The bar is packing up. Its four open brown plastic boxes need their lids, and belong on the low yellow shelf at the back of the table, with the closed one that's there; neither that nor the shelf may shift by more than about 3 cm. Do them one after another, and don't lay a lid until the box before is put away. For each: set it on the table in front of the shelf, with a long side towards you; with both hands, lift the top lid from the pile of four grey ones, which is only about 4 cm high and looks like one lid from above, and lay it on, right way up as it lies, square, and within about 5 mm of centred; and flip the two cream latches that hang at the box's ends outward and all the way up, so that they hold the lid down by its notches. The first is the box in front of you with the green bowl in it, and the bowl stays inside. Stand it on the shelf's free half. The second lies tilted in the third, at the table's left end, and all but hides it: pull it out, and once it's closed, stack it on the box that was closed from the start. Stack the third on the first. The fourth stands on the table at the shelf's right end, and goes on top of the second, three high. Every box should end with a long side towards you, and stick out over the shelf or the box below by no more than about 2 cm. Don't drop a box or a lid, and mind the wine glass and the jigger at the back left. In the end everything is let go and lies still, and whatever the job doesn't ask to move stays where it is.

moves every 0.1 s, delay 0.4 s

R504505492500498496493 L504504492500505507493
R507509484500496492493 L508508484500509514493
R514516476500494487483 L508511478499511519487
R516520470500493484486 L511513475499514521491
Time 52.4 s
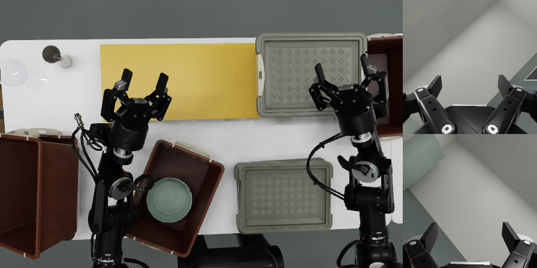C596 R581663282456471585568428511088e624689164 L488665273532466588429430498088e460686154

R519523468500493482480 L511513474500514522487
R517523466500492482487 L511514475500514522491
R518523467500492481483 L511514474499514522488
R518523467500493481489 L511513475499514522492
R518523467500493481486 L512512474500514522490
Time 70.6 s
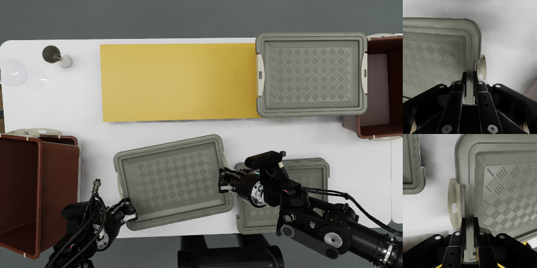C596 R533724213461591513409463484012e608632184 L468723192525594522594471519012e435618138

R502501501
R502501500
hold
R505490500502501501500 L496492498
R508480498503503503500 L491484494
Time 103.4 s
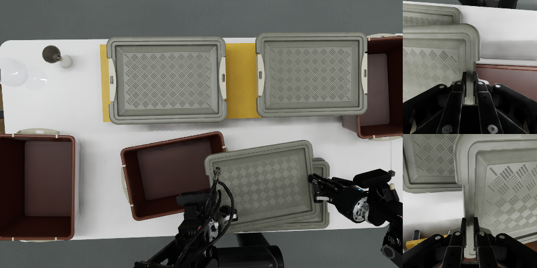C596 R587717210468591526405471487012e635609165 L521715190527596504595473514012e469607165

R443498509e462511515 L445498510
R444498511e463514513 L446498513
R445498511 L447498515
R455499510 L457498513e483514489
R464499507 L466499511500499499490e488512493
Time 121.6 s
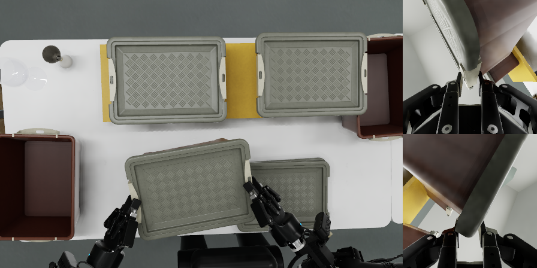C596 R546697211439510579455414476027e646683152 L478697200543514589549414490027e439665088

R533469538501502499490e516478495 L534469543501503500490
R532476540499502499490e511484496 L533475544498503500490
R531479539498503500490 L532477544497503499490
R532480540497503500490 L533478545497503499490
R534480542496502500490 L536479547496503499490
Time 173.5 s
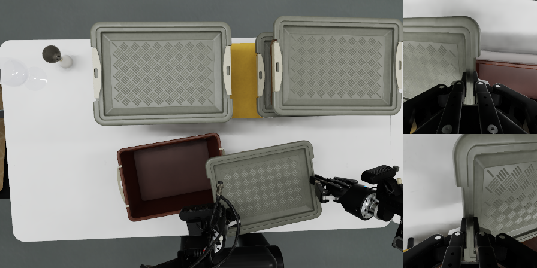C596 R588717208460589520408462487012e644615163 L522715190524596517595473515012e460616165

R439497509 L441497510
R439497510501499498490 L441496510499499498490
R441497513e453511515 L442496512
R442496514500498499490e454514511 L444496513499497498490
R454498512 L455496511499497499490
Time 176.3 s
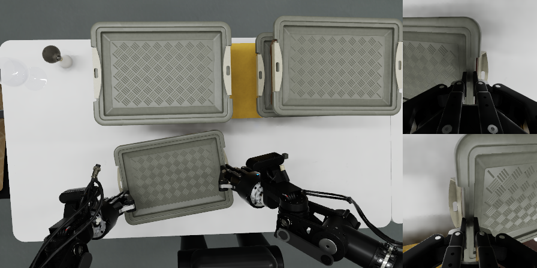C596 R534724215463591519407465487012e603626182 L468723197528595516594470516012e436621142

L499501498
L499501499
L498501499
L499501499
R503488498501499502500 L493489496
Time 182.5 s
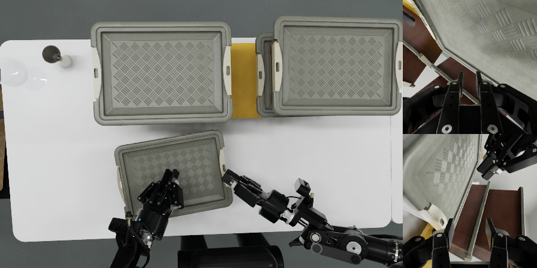C596 R530714213417525550470404498041e639671169 L499715215533547581580441502031e435641147

R472498499499493492486 L464498494510493498508
R470499498499492491492 L460500489508493497505
R481497499500495495500 L473502492504495499500
R485499499500496496494 L474502491503496498500
R483506498499496493495 L469497488505496496500
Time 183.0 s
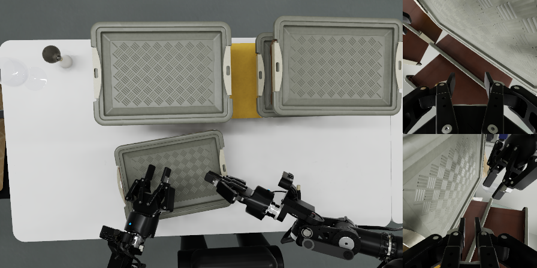C596 R518714212415536539460408496011e631667175 L488711217527527593579438495052e430655133

R482503497499496494500 L467501487503495497500
R483504496499495493500 L469505485501497495500
R482507497499495492500 L468507483500498493500
R484505498500497494500 L472507485500498495500
R482504497500496493500 L480513483497500492505e503504476
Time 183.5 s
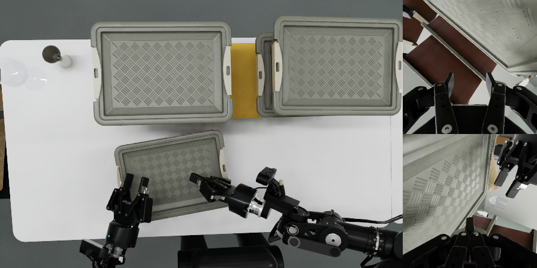C596 R510715211416545532451413495000e622664180 L476711212522518596575434495055e429658119

R478506497499495490500 L483520479494501487505e505508473
R482502498500497493500 L484517484496499492500
R489505497500498496500 L490517486495501492500
R494513496499498496500 L493521483492503487500
R501513496499498497500 L499527483491503487506e510517479
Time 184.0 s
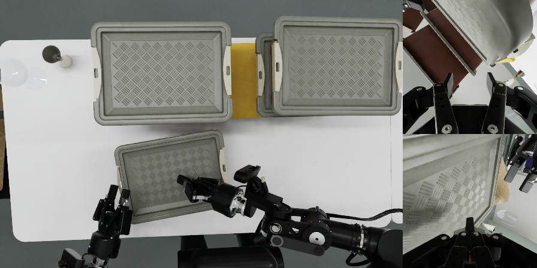C596 R502719209422557525440421493000e612661182 L465715203524516596563422497058e429658110

R507510497 L507528485492503488506
R510510499 L515513499495501493500
R509509498 L520498513
R505506499 L514487512e503504494
R504505500e503506498 L503486504e502498490
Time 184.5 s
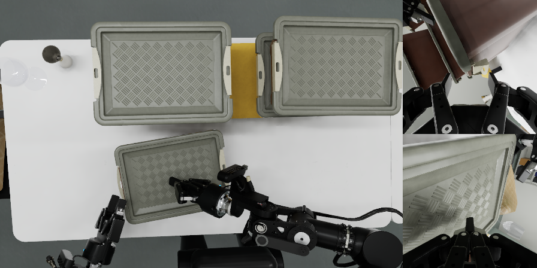C596 R498723207425563521434425491000e605660183 L465729194534522592541409506064e432663102

R503505499e503506498 L494489499
R503505499 L492489499
R504505499 L490489500
R504505500 L490488500
R504505500 L491486500e502495489
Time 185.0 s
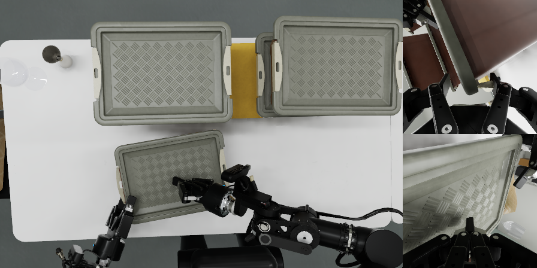C596 R500724207424562521435424490000e606662182 L470727197533523591539409509066e435666098

R503505499 L493485500e503496488
R503505499 L496484501
R503504499 L498486500
R503504499 L498491500
R503504500 L500492501e504500491
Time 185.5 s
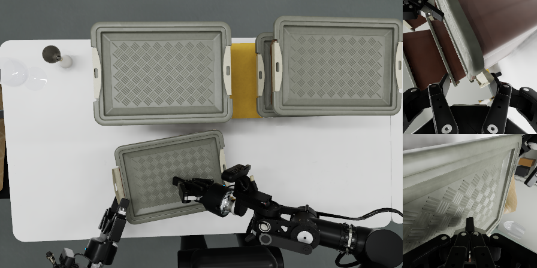C596 R500724207425562521435425491000e607662182 L466723196534523591539409509066e434663097

R503504500 L501492501e505502490
R503504499 L502491500
R503504499 L504495500
R503504500 L505496501
R503504500 L505497501
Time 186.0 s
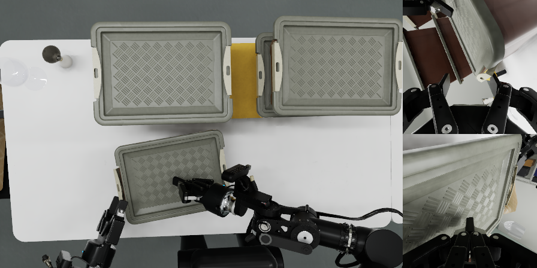C596 R500724207425562521435425491000e607662182 L466718196534522591539408508066e435661094

R503504499 L506497500e506506492
R503504499 L505497500e505506493
R502504499 L504497499
R502504499 L504497499
R502504499 L504497499
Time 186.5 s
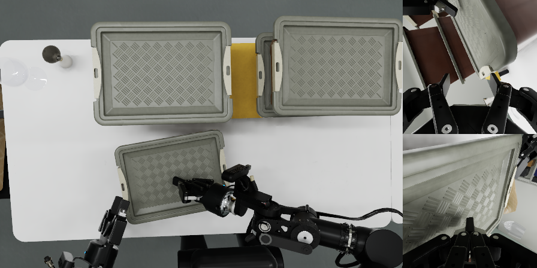C596 R500724207425562521435425491000e607662182 L468717197532523592540409509066e435662092

R502504499 L504497499
R502504499 L504497499
R502504499 L504497499
R502504499 L504497499
R492490502500500499514 L499496497
R482477506500501500505 L494495496
R509477507504505506506 L489500499500501501494
R543487506507508510500 L487507503500500502494
R562495507505511511510 L492508506500500501488e507514498
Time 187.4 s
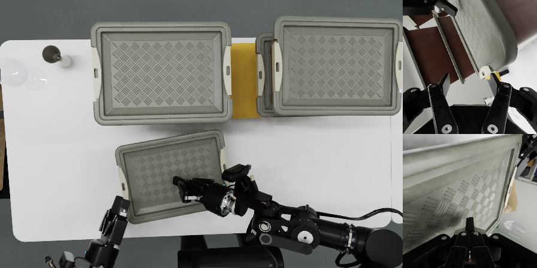C596 R500724207426564521434426492003e610662182 L468717197533522592539408508066e437664091

R561491507505512512508 L496509507500500500491e509518498
R561489507506513513513 L494508508501499500489
R563489507506514514510 L495508508501500501493
R558505500505516515516 L498509507500500501493
R553521493504518516512e532541452 L499508506
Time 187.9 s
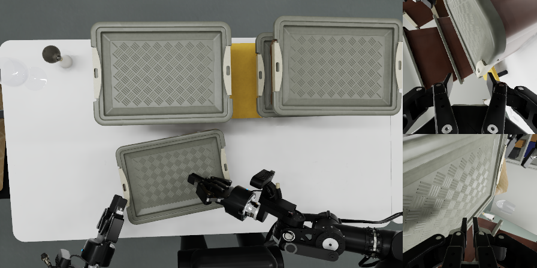C596 R516715211420547538446416492014e625664178 L466719198535522591538408508053e438666092

R529539486500516514514e508554455 L500508505
R510549489498515512509 L500507506500500500500e509514499
R486531496499507508505 L501507506e510514499
R474512506499502503500 L498506506
R481497509501500501460e485511499 L497503503500500501460
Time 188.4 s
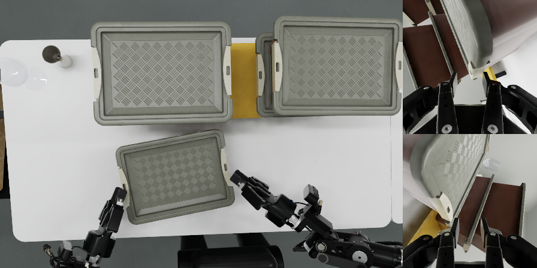C596 R540716213424522561467406493035e644674164 L466723201534521592537407507044e440672094

R493496504501500501460e496506496 L497502500499500501460
R501500501500501501473 L496500499499500502471
R500499501500500500476 L496499500500500502475
R500499501500500500476 L496500499500500501475
R500499501500500500476 L496500499500499501475
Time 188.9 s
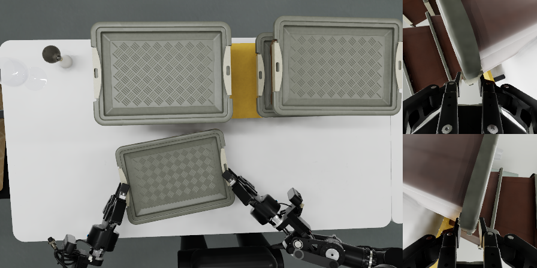C596 R535727213428517568475403497025e636689156 L467726204535520591536407507026e442677095

L497500500
L497500500
L497500500
L497500500
L498500500
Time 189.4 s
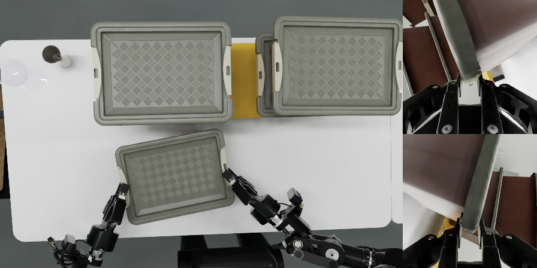C596 R535727213428517568475403497025e637689156 L467726203535520591536407507026e442676094

L498500501
L498500501
L498500501
R500485495 L499485496501501500490
R499471489502501500490 L499470492
R510457487508502501490 L510456491508502501490
R520450487513502502490e525494481 L520449490513502501490
R527448487516501502490e529495473 L526445490516502502490
R531449487517502503490 L530445490518502502490e513501480
R526446491518503503490 L525442495518503502490e513506485
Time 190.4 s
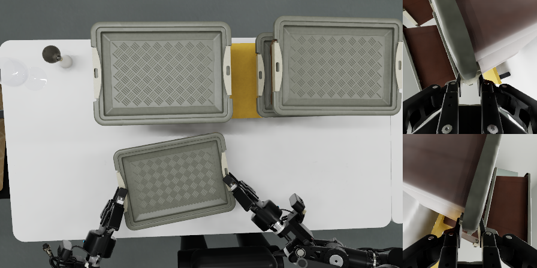C596 R536716209430513570476403493025e640687155 L468715201536516592537407502026e441672090

R520442495518503503490 L518439500519503501490
R513441497518503503490 L511436504519503502490
R509442499518504503490e503503488 L507436506519503502490
R508441503516504503490e501502493 L506435511517503502490
R509441507513504503490 L507435515515503501490
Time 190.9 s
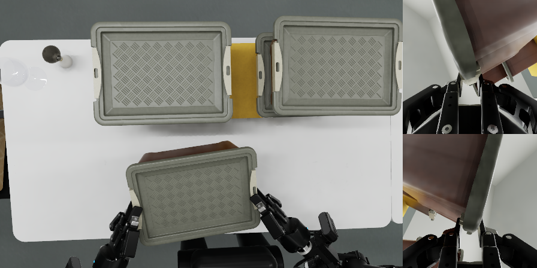C596 R549687204432486572479409463025e651683147 L480686198540488591541413471026e444670085

R518446519509503502490 L516441525510502501490e493517531
R526451529505502501490e513482500 L524448533505502501490e492520544
R532457535501502499490e515480495 L530455538501502500490
R536466539496502500490 L534464541497501500490
R537472540494501499490 L535470541494500499490
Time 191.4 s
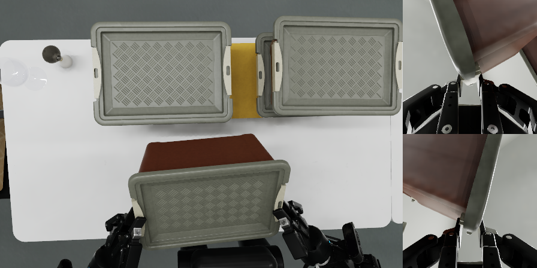C596 R554659208437466570481419444025e654680144 L485655206546469583542425449026e440672095

R536475540494501498490 L534473539493500499490
R536477542492501498490 L535476541491500499490
R538478544490501498490 L536478543490500499490
R540479545490501498490 L539478544489500499490
R542479546489501498490 L541480545489500498490
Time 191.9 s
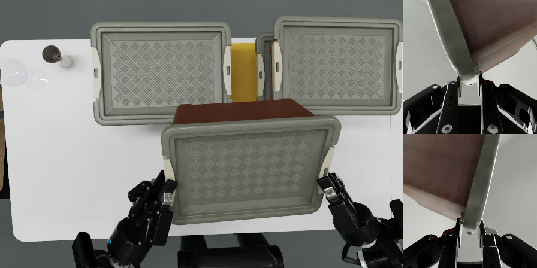C596 R570644228437474574480414453025e661668145 L502640227546477586541420456026e440677125

R545481545489502498490 L544482544489501498490
R546482544490502499490 L546484543489501499490e533459553
R549488541490503499490 L548489541489502499490e533455544
R549493539490503500490 L548493540490502500490
R552499533491503500490 L551501536491502500490
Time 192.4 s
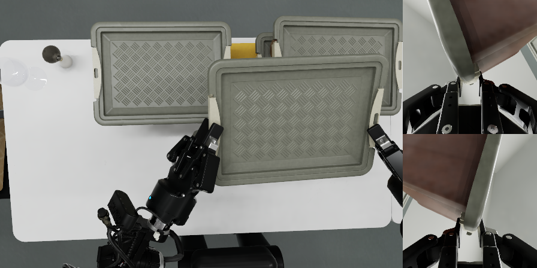C596 R589637251436495577477406475025e662656150 L521634251546497589539411477026e452670159

R554503529491504500490 L553505533491503500490
R551509526492504500490 L550510531492503500490e544468516
R547511526494504500490 L546512529494502500490e544467511
R524522516496503500490 L523522517497500501490
R504531506 L504531505
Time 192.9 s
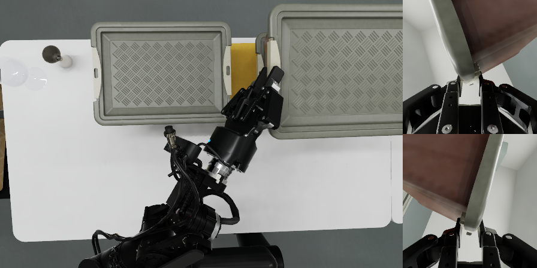C596 R614637270439511578475403494025e658650159 L546635272549514586537407494026e472656177

R498528501 L497526501
R500517500 L499515500
R501506500 L500504500e495494500
R501505500 L500504500e494491501
R500503500
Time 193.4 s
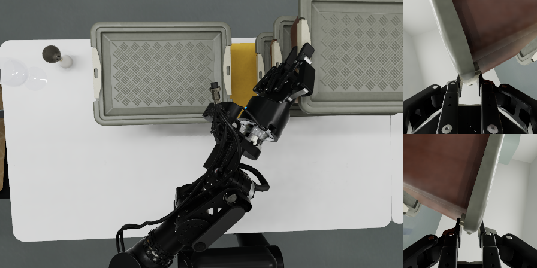C596 R625646276442516580475403501025e653649165 L557645279551519584536407499026e484650181

R500503500
R500502500
R500502500
R500502500
R500502500
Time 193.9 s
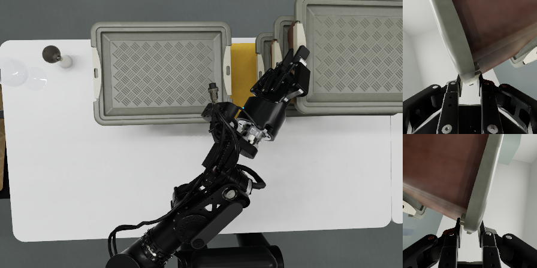C596 R625649276442516580475403501025e653650165 L557648279551519584536407499026e482650180

R501502500
R501502500
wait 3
R500501500499500500523 L500498500500500500523
R500501500499500500523 L499497500500500499523
R508497490500500500518 L491496490500501500519
R515492481 L484496479
R526493472501499500500 L477497471498502500500
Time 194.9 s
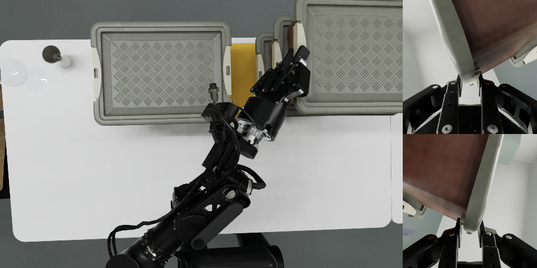C596 R625649276442516580475403501026e654650164 L557648279551519584537407499028e481650180

R527494468 L476497465497503500500e457492488
R523497470501498501500 L480498467497503501500e461488487
R517500472500497501500 L485502471498504503500
R509501484e508493486 L495502482498503501500
R503498495e503494494 L499503494
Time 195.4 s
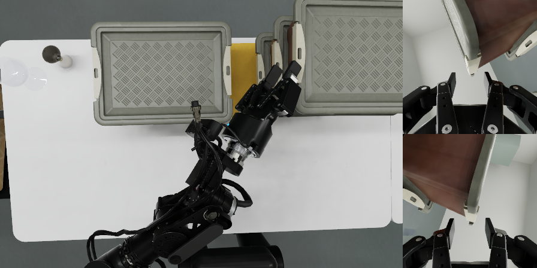C596 R634648266441516579475403501046e659650157 L548645268553520582536407500048e470649177

R499497499 L502502498
R498495500 L502502499
R499496500 L502502499
R499496500 L501502499
R499497500
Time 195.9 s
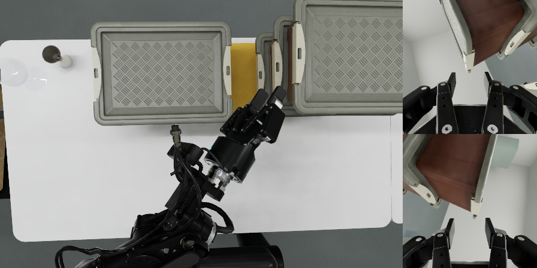C596 R639649260439516578475403501046e664648150 L544644261555523581538407501048e460647174

R499498500
hold
hold
hold
hold
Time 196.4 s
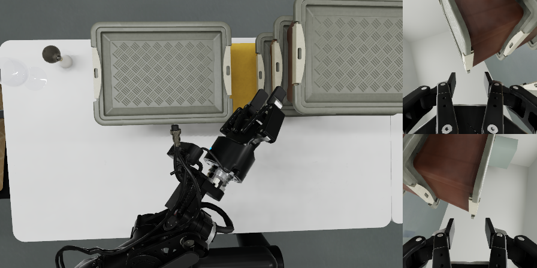C596 R638648260439516578476403501046e664648151 L544645261555523580538407501048e460647174

hold
hold
hold
hold
hold
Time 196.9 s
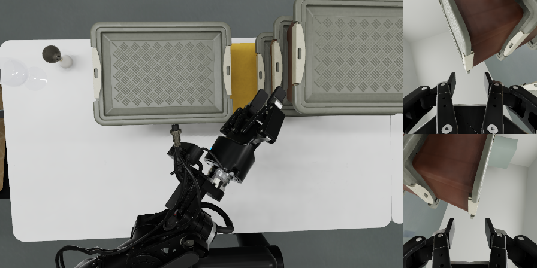C596 R638648260439516578476403501046e664648151 L544645261555523580538407501048e460647174

hold
hold
hold
hold
hold
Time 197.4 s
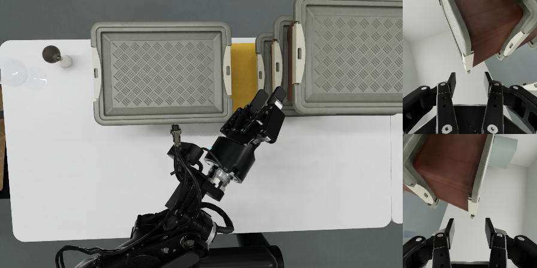C596 R638648260439516578476403501046e664648151 L544645261555523580538407501048e460647174

done
